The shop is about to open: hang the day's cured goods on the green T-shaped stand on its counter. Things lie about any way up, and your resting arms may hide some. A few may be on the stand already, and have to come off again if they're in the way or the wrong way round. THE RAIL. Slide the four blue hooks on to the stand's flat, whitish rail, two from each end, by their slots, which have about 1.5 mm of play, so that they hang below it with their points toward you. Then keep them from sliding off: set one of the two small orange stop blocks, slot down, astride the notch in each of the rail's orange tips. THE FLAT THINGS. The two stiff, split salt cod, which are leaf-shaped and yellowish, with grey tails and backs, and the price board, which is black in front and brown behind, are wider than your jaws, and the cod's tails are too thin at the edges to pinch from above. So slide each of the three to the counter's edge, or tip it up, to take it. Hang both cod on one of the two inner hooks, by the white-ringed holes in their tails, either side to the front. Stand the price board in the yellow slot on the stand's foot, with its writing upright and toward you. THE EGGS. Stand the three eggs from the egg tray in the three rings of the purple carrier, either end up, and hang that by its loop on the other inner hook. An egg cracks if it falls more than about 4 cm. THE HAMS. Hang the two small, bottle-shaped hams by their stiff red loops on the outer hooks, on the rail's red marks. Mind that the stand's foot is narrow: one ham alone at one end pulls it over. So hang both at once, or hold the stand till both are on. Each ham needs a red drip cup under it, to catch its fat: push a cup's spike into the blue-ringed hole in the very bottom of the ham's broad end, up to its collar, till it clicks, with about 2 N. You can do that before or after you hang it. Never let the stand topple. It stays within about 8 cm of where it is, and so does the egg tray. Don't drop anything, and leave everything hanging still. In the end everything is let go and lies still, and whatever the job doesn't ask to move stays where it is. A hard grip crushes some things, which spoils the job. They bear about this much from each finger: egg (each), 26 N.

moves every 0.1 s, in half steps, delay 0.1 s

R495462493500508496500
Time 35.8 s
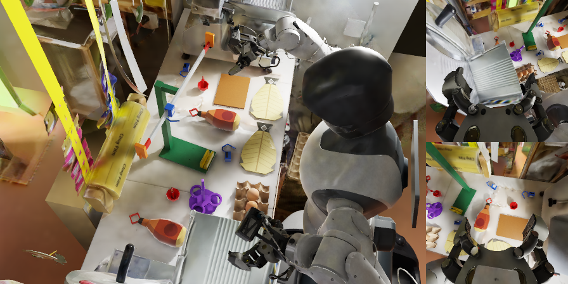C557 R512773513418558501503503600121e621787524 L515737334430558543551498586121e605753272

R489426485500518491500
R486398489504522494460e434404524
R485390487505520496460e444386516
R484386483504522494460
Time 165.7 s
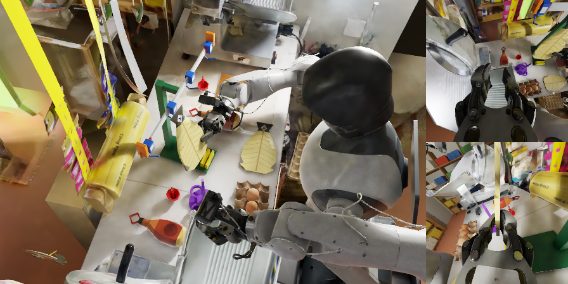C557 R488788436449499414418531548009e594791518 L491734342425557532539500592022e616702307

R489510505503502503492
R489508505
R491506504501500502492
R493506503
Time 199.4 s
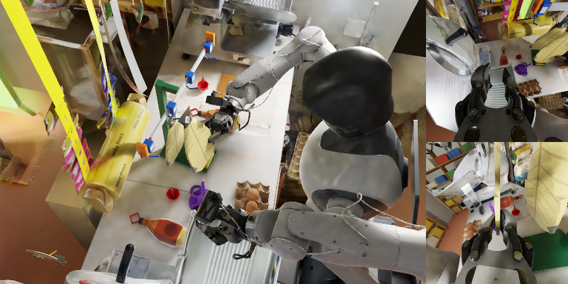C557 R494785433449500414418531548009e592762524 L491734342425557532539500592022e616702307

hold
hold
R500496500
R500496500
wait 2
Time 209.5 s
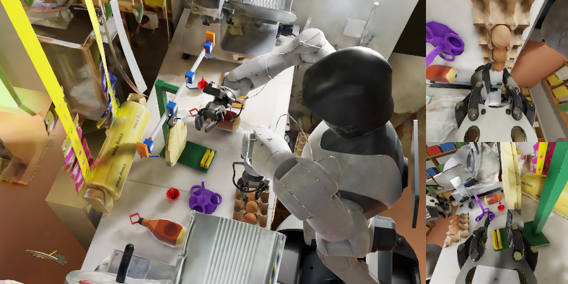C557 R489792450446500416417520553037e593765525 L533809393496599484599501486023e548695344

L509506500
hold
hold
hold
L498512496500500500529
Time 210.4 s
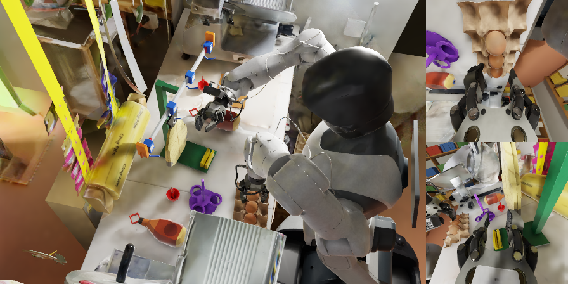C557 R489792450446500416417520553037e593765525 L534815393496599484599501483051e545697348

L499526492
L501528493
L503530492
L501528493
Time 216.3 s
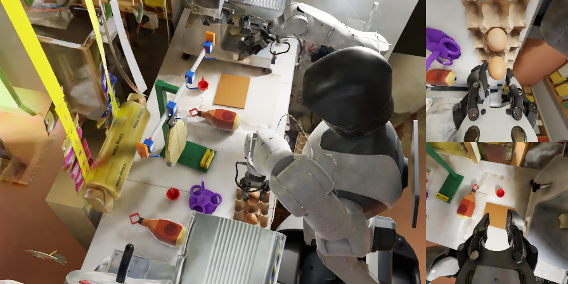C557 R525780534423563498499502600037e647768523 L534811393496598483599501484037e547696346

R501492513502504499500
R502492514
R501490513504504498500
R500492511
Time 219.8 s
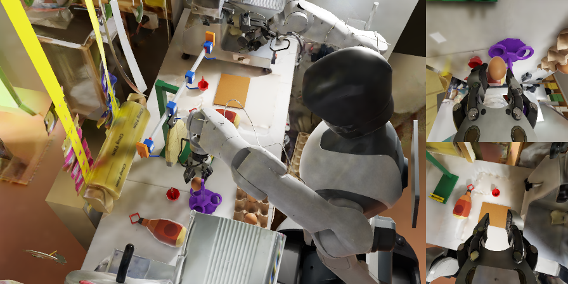C557 R526779538424564502502500600037e646767523 L485816410487594469592500462037e528722369

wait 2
L499512498
L498524496
L504530494
L505524496
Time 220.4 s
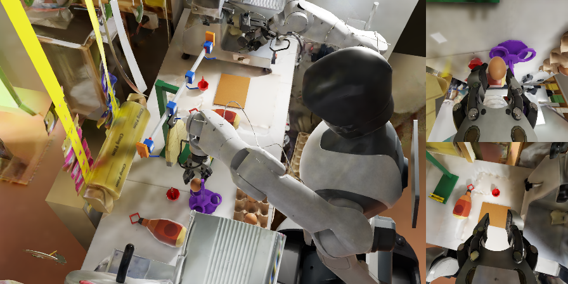C557 R526779538424564502502500600037e646767523 L485819410486594469592501462037e528724369

L503526497
L501528497
L504520498
L504508500497500499515
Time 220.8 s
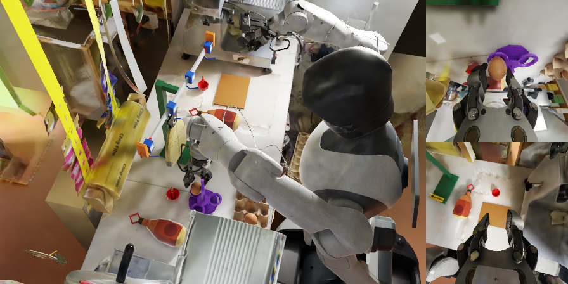C557 R526779538424564502502500600037e646767523 L485823409487594469592501462037e527725369

L503504501498500501515
L501502502500500500510
hold
hold
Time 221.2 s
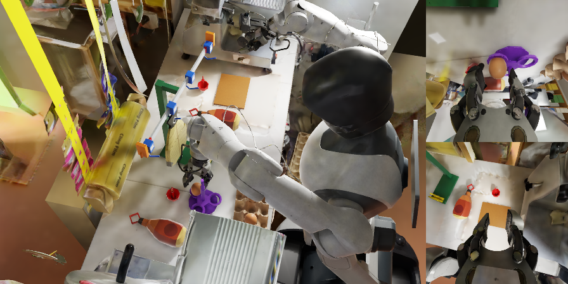C557 R526779538424564502502500600037e646767523 L485823409487594469592501462050e527726370

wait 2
L503478507
L507454517
L505438522
L505438522
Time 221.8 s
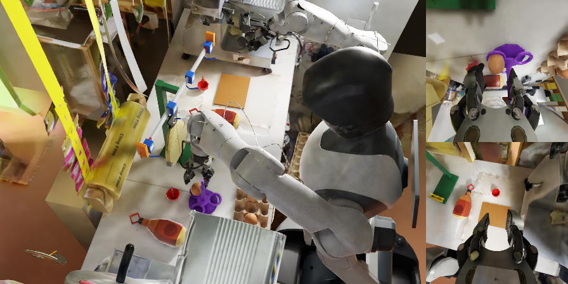C557 R526779538424564502502500600037e646767523 L486818411488594469593499462050e528724370

L502462514
L499486507
hold
hold
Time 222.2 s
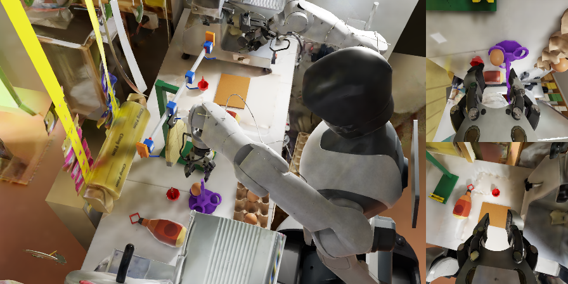C557 R526779538424564502502500600037e646767523 L487812413487594469593500462050e531719370

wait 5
L517462495
L536426488
L543408488
L545410487e556430482
L545410487e563432485
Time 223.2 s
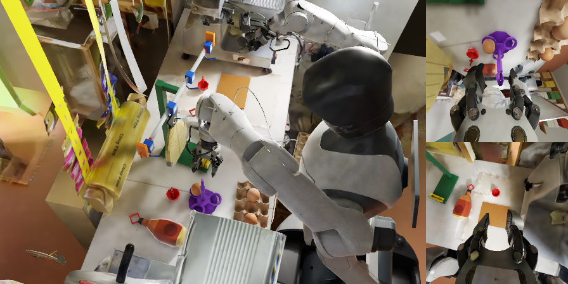C557 R526779538424564502502500600037e646767523 L495798411488594469593499462050e535712366

L541408484
L523446488
L506482498
hold
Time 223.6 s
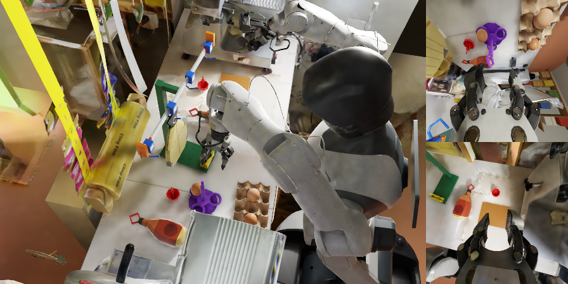C557 R526779538424564502502500600037e646767523 L501784410487594469593501462050e544702363

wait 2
L507508497501498497500e498500496
L523522492505494496500e496498486
L541542489510488493500e492496471
L558554483513486490500e489494459
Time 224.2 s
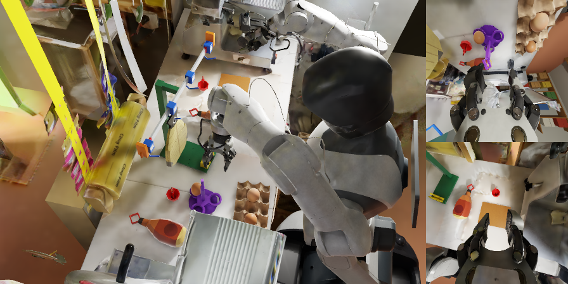C557 R526779538424564502502500600037e646767523 L504788409489595471594500465050e544701361

L574562479515484489500e487494451
L583566479518484492500e489494444
L585564480521486493500e490496441
L583556481522488495500e491498440
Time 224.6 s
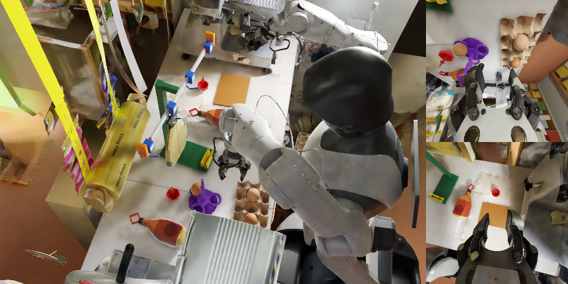C557 R526779538424564502502500600037e646767523 L519801405498599483597498477050e541700352

L575546482521492498500e493500444
L566536486519496498500e494502452
L550524489515498500500e497502462
L530512494509498500500e499502477
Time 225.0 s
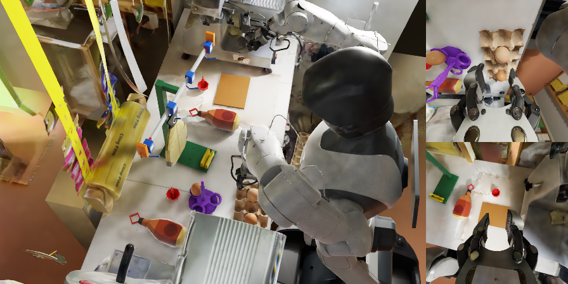C557 R526779538424564502502500600037e646767523 L533810403500600497599500483050e540700342

L513504499e500500489
hold
hold
hold
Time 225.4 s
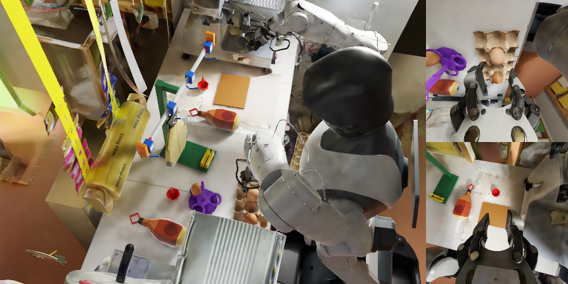C557 R526779538424564502502500600037e646767523 L536811402499600500599501483050e540701339

hold
L500512500
L500524500
L503532497
L503530497
L503530497
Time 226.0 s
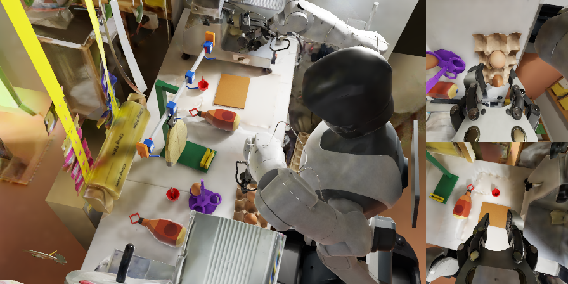C557 R526779538424564502502500600037e646767523 L536815403499600501599501484050e538702341

L501530497
L503532497
L501528497
L503526497
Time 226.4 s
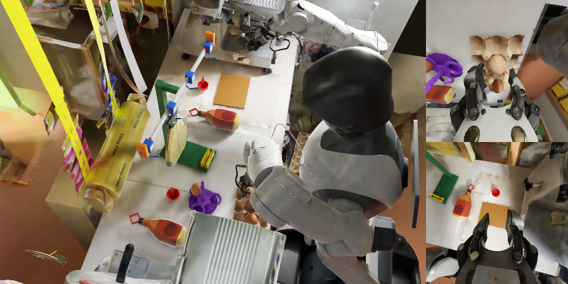C557 R526779538424564502502500600037e646767523 L536820403499600501599501484050e536704344

L501528497
L501518497500500500495
L501508497500500500495
L499502498500500500490
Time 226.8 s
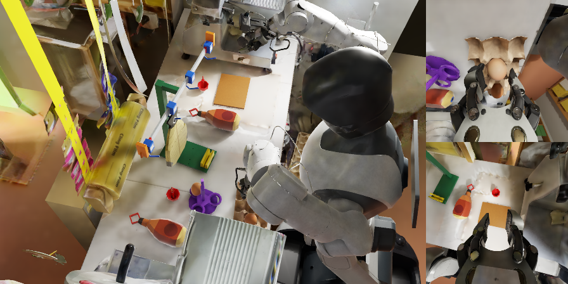C557 R526779538424564502502500600037e646767523 L536824402499600501599501483048e534706346

L499502498499500498490
L499502498499500498490
L499502498500500500490
L499502498500500500495
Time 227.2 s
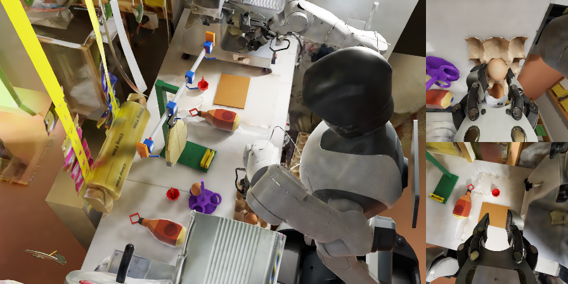C557 R526779538424564502502500600037e646767523 L536824402499600501599501483040e534706346

L499500498500500500495
L499500498500500500495
L500500500500500500505
L502482499
L502464499
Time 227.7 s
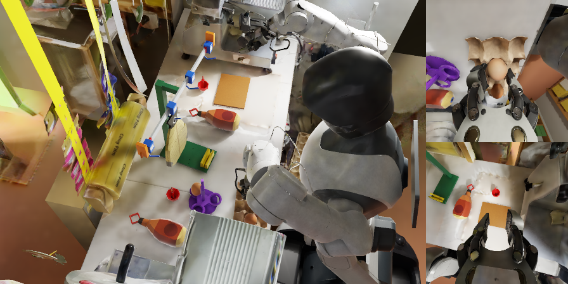C557 R526779538424564502502500600037e646767523 L536824402500600501599501484040e535705345

L499452503
L498452505
L498452505
L498450505
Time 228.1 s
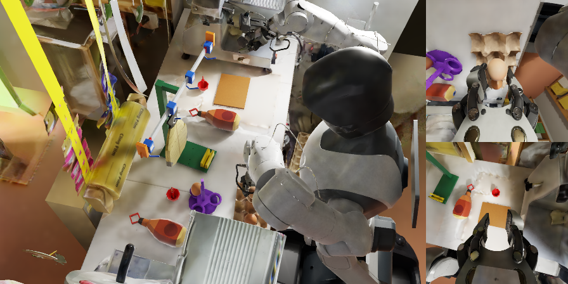C557 R526779538424564502502500600037e646767523 L536816401500600500599500483040e538702341

L496468506
L497486508
L500496504
L499496503
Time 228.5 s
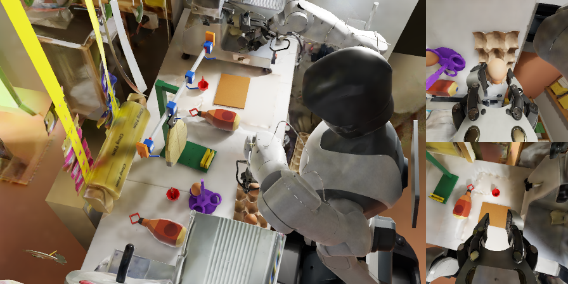C557 R526779538424564502502500600037e646767523 L536811402500600501599500484040e540701339

L499496503
L499496503
L499496503
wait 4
L492498506503502501500e500500500
L469494520509504505500e501500497
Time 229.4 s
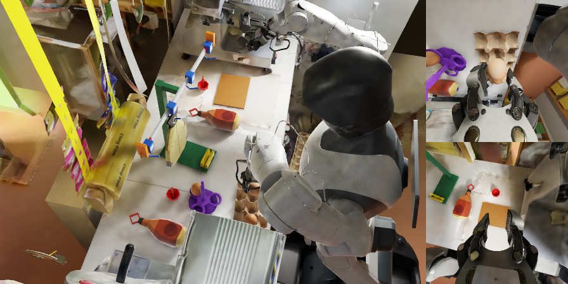C557 R526779538424564502502500600037e646767523 L536811402499600501599501483040e540700338

L438488538520508511500e504498494
L412476549527512517500e506496489
L393464551530514520500e506496484
L382454545530518520500e507496482
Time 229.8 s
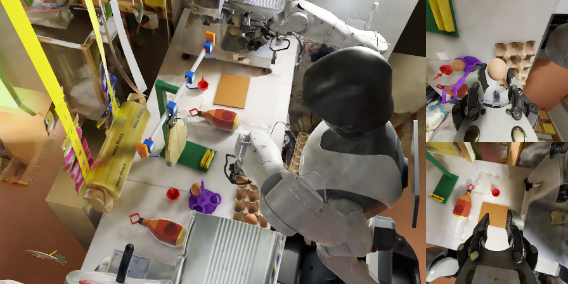C557 R526779538424564502502500600037e646767523 L522807411491598517596513475040e541700337

L376446530527520521500e507496482
L377440514523520523500e508496479
L387438495518522521500e509496476
L398442472512520517500e510496478
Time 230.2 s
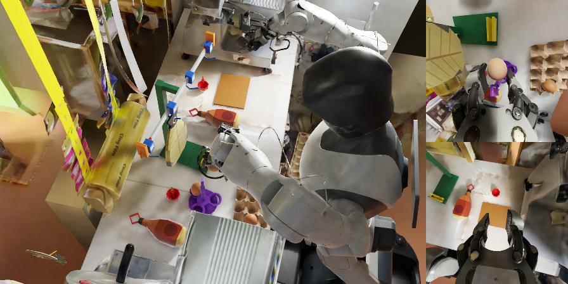C557 R526779538424564502502500600037e646767523 L495794417482590539586534461040e542699332

L411448456506518513500e510496478
L423456444502514510500e509498481
L437464440499510507500e508498483
L453474442495508504500e507498486
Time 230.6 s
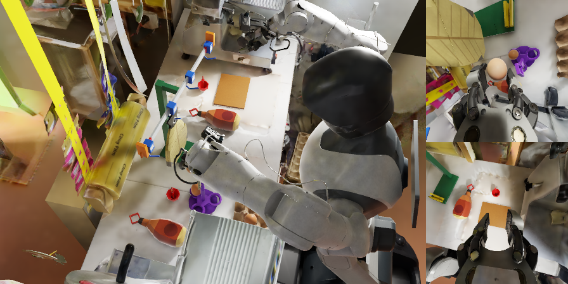C557 R526779538424564502502500600038e646767523 L482786408480588543578541453040e544699329

L467480453496504502500e504500489
L478488470e503500492
L491496489e501500497
hold
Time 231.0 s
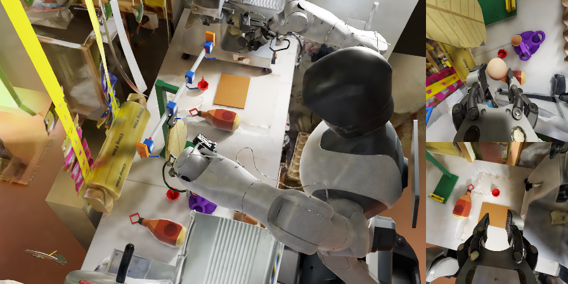C557 R526779538424564502502500600038e646767523 L476782400481589542576540450040e545698327

hold
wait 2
L501518497496504500500e497500512
L507560491485512496500e484504539
L519608479472522486500e468512573
